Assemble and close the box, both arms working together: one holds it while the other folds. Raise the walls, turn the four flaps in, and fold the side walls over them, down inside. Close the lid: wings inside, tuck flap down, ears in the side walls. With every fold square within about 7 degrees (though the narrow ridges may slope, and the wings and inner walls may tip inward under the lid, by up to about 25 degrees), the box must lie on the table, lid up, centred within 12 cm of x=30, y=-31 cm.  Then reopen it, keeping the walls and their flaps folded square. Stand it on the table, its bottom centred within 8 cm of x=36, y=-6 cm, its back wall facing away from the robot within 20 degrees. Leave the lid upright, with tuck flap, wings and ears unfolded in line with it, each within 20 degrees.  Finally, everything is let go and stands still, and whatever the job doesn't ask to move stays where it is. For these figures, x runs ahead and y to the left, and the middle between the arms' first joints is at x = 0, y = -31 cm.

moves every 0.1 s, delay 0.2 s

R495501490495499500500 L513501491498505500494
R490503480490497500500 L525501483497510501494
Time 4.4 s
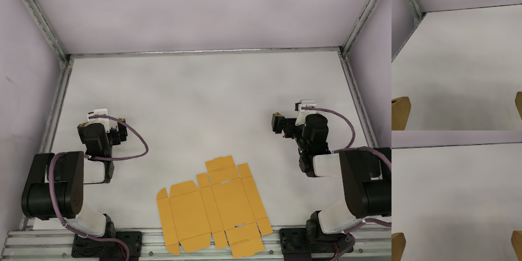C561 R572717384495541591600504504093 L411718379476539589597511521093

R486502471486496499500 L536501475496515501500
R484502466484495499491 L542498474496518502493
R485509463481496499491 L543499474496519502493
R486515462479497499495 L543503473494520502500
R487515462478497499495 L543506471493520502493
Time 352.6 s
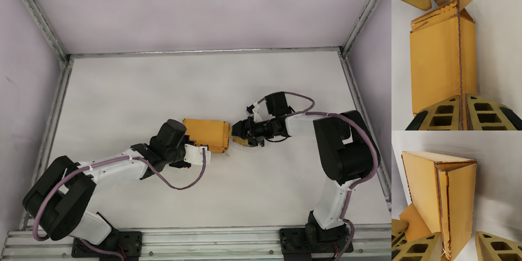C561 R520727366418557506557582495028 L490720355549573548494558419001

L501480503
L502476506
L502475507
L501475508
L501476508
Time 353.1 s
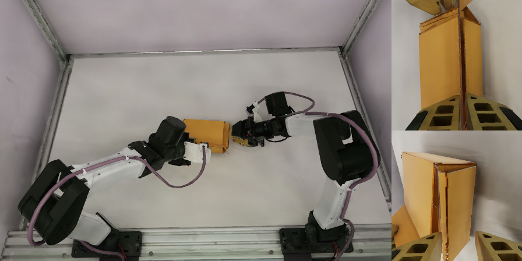C561 R520727366418557506557582495028 L491716355550572548494558419001

L500477509
L500477510
L500482507
L500488504
L500494500
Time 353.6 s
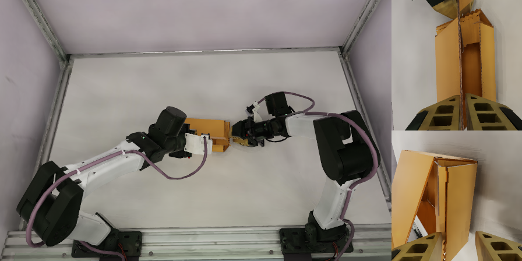C561 R520727366418557506557582495028 L491708359549572549495559419001

L500494500
L501493501
L501493502
L501493502
L501496501
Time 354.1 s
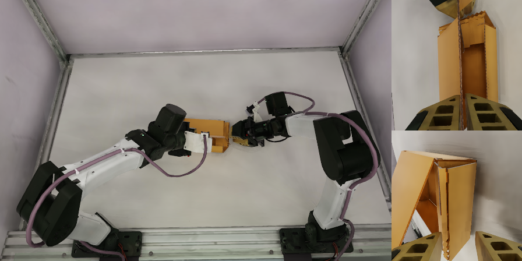C561 R520727366418557506557582495028 L491707359549573548494558419001

hold
hold
hold
hold
hold
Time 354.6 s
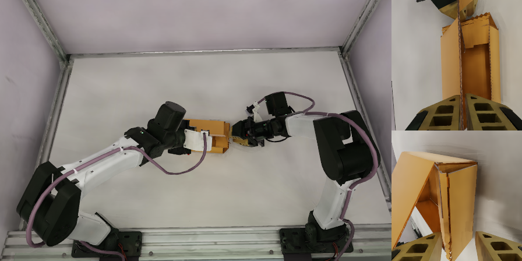C561 R520727366418557506557582495028 L491706359549573548494557418001

L501495504
L501490508
L502485513
L501487516
L501492517
L501499518496500503500
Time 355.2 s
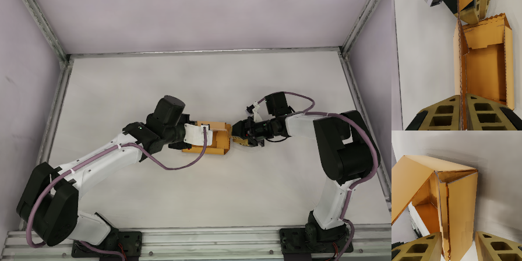C561 R520727366418557506557582495028 L492701362550571549495559420001

L502503520496501503500
L502503521496501503500
L502504523496501502500
L503505524497501502500
L502508516497501502500
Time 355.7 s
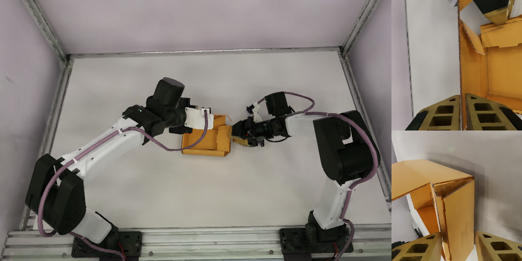C561 R520727366418556506556583495028 L492694370551570550496560420001

L503509515497501502500
L503510514497501502500
L503510516
L503511515
L502511513
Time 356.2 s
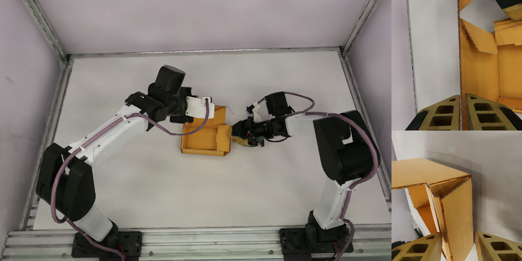C561 R520727366418556506556583495028 L493692378550571549495559419001

L503511512
L502512512
L502512512
L503512512
L502512511
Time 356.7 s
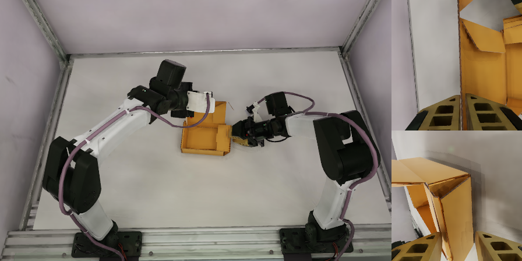C561 R520727366418556506556583495028 L493692382550572548494558419001

L502511508
L502511506
L502511505
L502511505
L502511505
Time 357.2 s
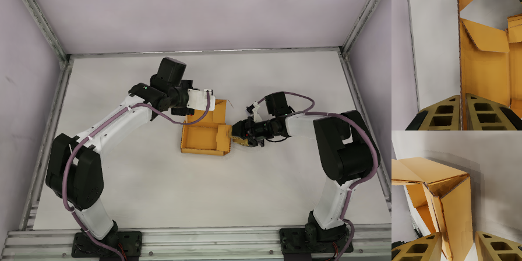C561 R520727366418556506556583495028 L494693384550572548494558419001

L501510504
L501507502
L501503501
hold
hold
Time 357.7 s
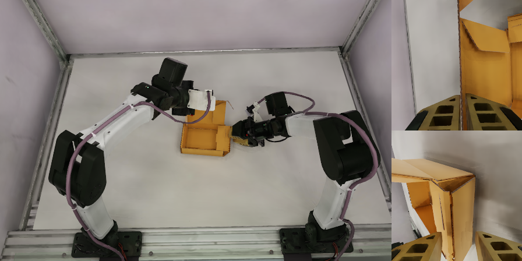C561 R521727366418557507557582495028 L494695385549573547494557418001

hold
hold
L500502499
L500502499
L500503499
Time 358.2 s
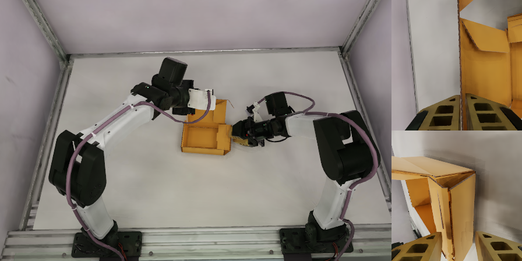C561 R521727366418557507557582495028 L494695386550573548494558419001

R506495499 L500502499497500500500
R513491499 L500502499495500500500
R518485492500501500500 L500501500492500501500
R517480487 L499499499491499501500
R512475483503499501500 L498498498490499501500
R507477484506501495500 L496500495487499502500
R504482487509503488500 L496501495484499502500
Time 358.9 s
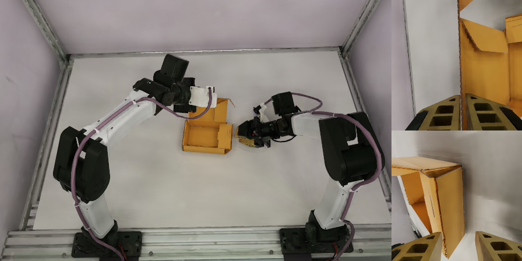C561 R526727366419559508558581491028 L495695387550574544493555416001

R503488491512505481500 L496502495482499502500
R502491494513507477500 L495503492480499503500
R503494496513508476505 L495504490479499503500
R507496498512510475505 L494505488478499504500
R510497499513511474505 L494506486478499504500
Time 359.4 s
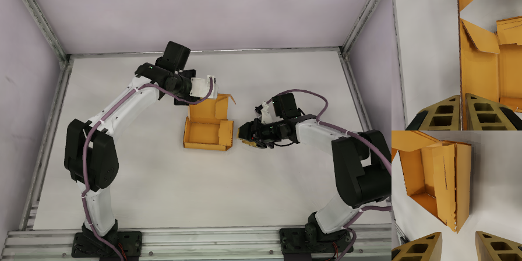C561 R527721362429568518569572498028 L496693390549580534493543410001

R511496499513512474500 L493506485477499504500
R512495499514512474500 L493507484478499504500
R513493500515513474500 L493506483478499504500
R515492501515513473500 L492507482480499504500
R516491502516513473500 L492506481481499503500
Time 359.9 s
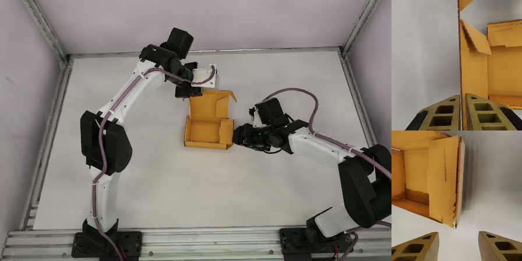C561 R526721360452582532587550501033 L496693392548585520492527404001

R517489504517513474505 L491506480484499503500
R516484506518514475505 L492505482487499503500
R514481508519514475505 L493505483489499503500
R513478509520514475500 L495504485491499502500
R512481511516511481500 L495503486492499502500
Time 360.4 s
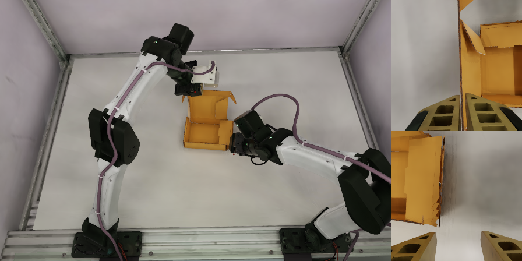C561 R528722358479587545597524499038 L496694391547587512492518402001

R513487509512509487500 L496503489493499501500
R514489508508507492500 L496502492495499501500
R509489507507505495500 L497502495497500501500
R507490506506504496500 L498503497
R505490505505503497500 L498503498
